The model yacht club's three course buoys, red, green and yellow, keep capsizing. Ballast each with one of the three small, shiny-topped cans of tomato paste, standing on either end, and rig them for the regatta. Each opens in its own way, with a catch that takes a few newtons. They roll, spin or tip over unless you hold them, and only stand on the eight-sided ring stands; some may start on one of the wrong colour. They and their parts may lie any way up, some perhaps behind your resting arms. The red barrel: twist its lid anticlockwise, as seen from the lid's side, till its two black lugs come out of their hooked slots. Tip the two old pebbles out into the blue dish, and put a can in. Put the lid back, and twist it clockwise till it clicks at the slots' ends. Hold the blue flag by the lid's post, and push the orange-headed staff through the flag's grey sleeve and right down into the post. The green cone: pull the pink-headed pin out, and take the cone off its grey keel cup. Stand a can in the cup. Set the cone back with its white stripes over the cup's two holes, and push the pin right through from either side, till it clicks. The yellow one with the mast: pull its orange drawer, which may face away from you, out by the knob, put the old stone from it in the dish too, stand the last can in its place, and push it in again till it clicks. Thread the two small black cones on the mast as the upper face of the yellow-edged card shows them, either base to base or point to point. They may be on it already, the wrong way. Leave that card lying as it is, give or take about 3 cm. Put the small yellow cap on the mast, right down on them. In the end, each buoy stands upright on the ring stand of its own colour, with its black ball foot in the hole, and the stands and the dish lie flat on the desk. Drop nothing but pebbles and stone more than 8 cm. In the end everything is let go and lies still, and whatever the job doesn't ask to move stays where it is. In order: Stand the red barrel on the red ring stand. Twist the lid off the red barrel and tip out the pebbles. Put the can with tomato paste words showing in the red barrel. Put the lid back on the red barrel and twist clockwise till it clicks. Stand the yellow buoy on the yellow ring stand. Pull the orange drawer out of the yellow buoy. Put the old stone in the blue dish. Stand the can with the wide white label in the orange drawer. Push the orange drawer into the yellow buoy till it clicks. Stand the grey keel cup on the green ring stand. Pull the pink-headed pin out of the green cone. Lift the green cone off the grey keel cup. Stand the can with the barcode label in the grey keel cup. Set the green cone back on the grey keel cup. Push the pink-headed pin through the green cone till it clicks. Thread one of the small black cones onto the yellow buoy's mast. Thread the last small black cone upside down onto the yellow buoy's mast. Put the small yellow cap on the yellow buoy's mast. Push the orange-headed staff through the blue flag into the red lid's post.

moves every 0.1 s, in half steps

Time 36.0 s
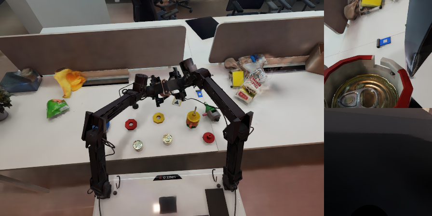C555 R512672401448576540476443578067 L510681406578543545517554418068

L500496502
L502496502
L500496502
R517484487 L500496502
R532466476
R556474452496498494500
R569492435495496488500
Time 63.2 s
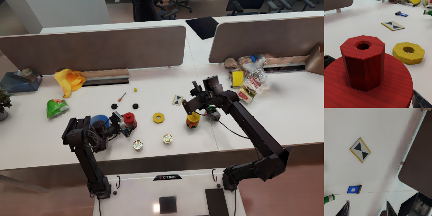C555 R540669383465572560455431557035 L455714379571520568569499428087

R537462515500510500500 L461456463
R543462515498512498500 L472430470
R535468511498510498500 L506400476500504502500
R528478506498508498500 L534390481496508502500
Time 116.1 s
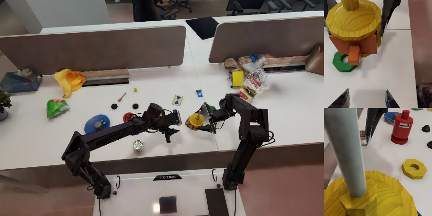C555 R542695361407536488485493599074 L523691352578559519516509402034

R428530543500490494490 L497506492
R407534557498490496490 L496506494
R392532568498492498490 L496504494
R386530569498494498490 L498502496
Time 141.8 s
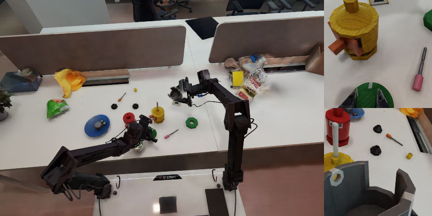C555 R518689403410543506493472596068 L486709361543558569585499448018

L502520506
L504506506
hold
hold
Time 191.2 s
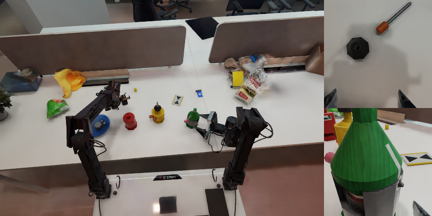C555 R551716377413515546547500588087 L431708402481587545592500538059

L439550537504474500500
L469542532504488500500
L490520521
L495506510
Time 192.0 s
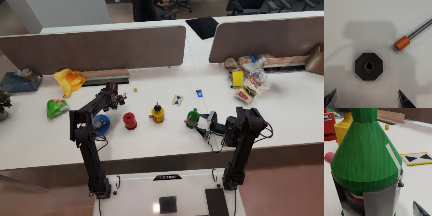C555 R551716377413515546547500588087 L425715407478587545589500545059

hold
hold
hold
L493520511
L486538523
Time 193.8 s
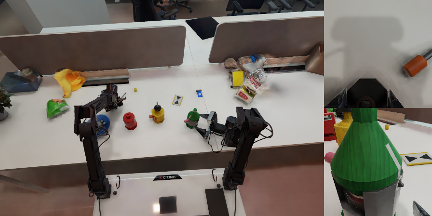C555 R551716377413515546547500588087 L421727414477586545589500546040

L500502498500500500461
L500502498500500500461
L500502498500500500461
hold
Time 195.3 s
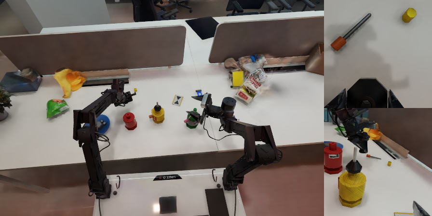C555 R535679383408509538536480591087 L447709413503584555596482523040

R430430575516492495500 L640424509522540474490
R430464603514492497500 L640424507522540474490
R437512613510496499474 L642420509522540474490
R441532606508498499474 L642414509522540472490
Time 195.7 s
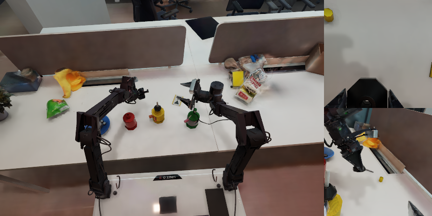C555 R522675401406508533530472591071 L472698413529575559594466497040

R454530579508498501484 L642414509524540472490
R465520557508500501500 L642418507522540472490
R484504529508500501500 L634428505520540474490
R493496511 L628430504518538475490
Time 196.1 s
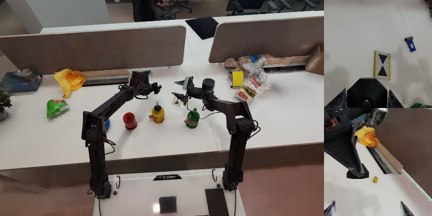C555 R517680410406507533529470591062 L497686414555561557583452471040

R500492504 L598442504516530479490
R500494504 L574452502513522485490
R500494504 L538470503509512491490
R500494504 L518480505506506494490
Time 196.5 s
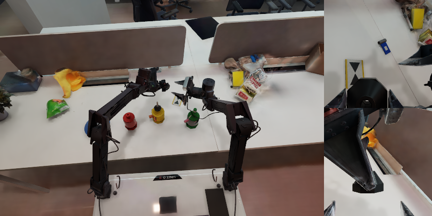C555 R517680410406507533529469590062 L508680414565554553576448460040

R500496504 L508484505506502496490
L506484504506502496490
L506484504506502496490
L506486502
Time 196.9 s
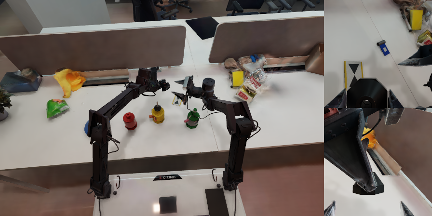C555 R517679410406506533529468590062 L509680415566553553575448459040

L504488502
L502492500
L502494500
L502494500
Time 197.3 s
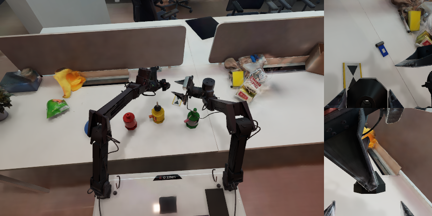C555 R517679410406506533529468590062 L509679415567552553574448458040

hold
hold
R481502507500498502500
R463506515500496506500
R455506516498496506500
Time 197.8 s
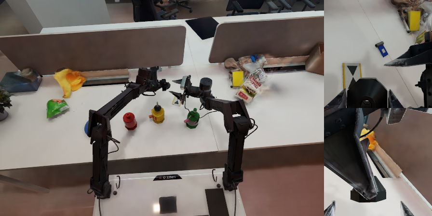C555 R512680412405505531528468590062 L509679415567552553574448458040

R457502515
R469496512
R475500508
R488504505
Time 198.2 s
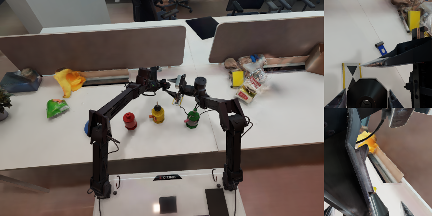C555 R506680414405503531528468590062 L509679415567552553574448458040

R496504502
hold
hold
R500502500498500500460
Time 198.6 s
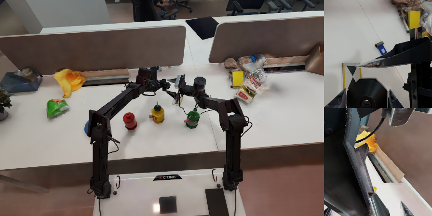C555 R506680414405504531528468590055 L509679415567552553574448458040

R500502500498500500460
R500502500498500500460
R500502500498500500462
R500502500498500500462
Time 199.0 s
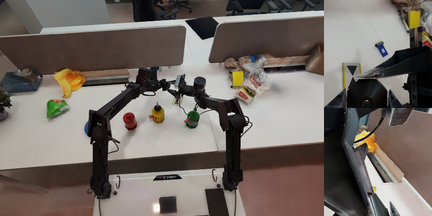C555 R506680414405504531528468590040 L509679415567552553574448458040

R500502500498500500462
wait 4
L500500500500500500521
L500500500500500500521
L500500500500500500518
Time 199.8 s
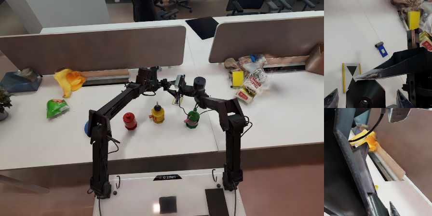C555 R506681414405505531528471591040 L509679415567552553574448458058

R500496500
R500496500
R500496500
hold
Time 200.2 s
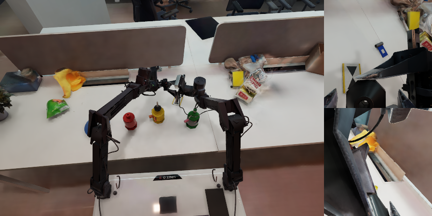C555 R506681414405504531528470591040 L509679415567552553574448458059

hold
hold
L483490487
L466476473
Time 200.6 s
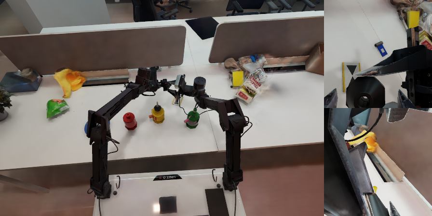C555 R506680414405504531528469591040 L508677413567552553574448457059

L442484477502500506500
L427504490503498510500
L412548519504496520500
L409578539506498525500
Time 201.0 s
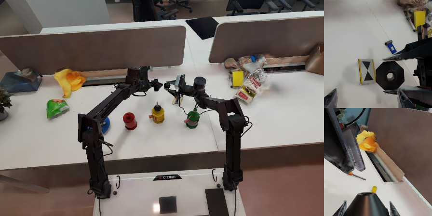C555 R506680414405504531528469591040 L495677413563554556578455456059

R498498496509498489490 L404592553510498529480
R495498490518496477490 L401600556510498531480
R489494481531492460490 L401596558512498531488
R488486477542490449490 L401590560514498531500
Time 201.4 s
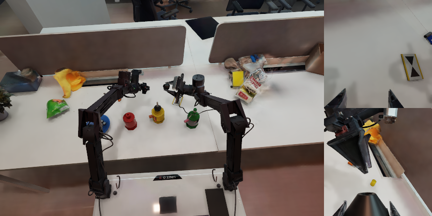C555 R505681413406516530519454586040 L476693424552560561585472454040

R488492473547488441490 L401592558514498531500
R488500469549488440490 L399592558512498531500
R490502469549488438490 L403584557512498529500
R490498469549486438490 L410576553512498527500
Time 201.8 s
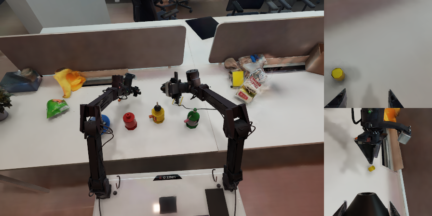C555 R502680408415541532491428569040 L459709433542563565588490453040

R492494471547486438490 L431558541510498521500
R494494471547488438490 L447544530507498517500
R494494471547488438490 L475524516505500508500
R496492474549488438490 L487514507
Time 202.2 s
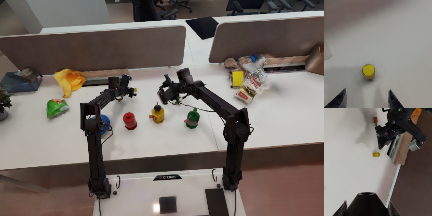C555 R499680403432561541455422543040 L451715438536563569588500453040

R496490474549488440490 L494512502
R496488476549488440490 L496514498
R496486478549488440490 L496516498
R498484478549490440490 L496514498
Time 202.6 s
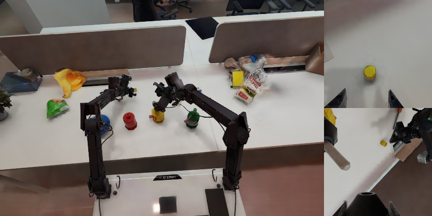C555 R497679399451568554428433519040 L450715439536562569588500453040

R498484478549490440490 L496510498
R498484478549490440490 L498504500
R498486480549490438490
R497484482549490438490
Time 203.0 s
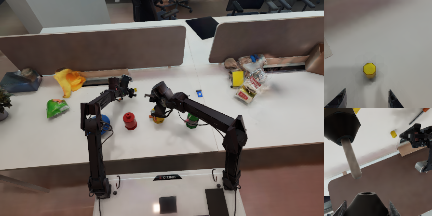C555 R495678394473563573406468493040 L450716438536563569588500453040

R499482484544492445490
R501482486542494451490
R502496494531496466490
R504508498520498479490
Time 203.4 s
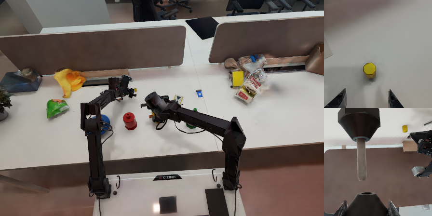C555 R494678391484552584401497483040 L450716438536563569589500453040

R506504502511500491490
R504496502506502496490
R504490500
R504492500
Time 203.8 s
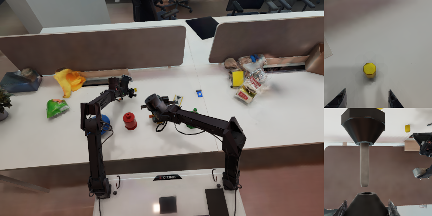C555 R494679391485550585401500483040 L450716438536563569589500453040

R504494500
R504494500
R504494500
R502494500
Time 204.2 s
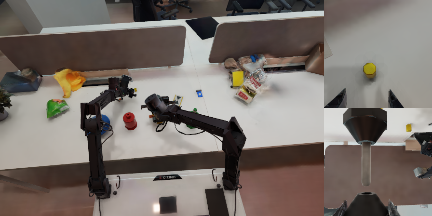C555 R494679391486549586401500484040 L450716438536563569589500453040

R502496500
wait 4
R498504500
R498510500
R498508500
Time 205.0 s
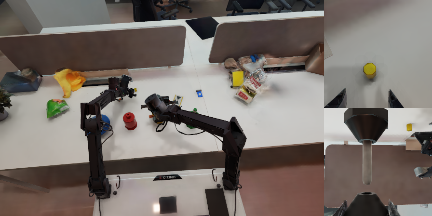C555 R495678391486549586401500484040 L450716438536563569589500453040

R498508500
R498512500
R498518500
R498518500
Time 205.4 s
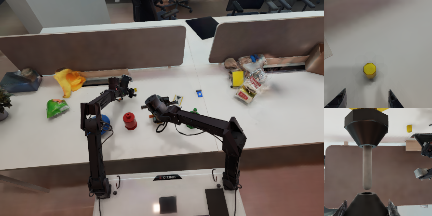C555 R495680391486549586401500484040 L450716438536563569589500453040

R498518500
R498520500
R498520500
R496522502
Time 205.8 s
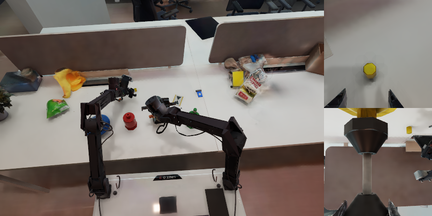C555 R495681391486549586401500484040 L450716438536563569589500453040

R498524502
R498524502
R498524502
R498524502
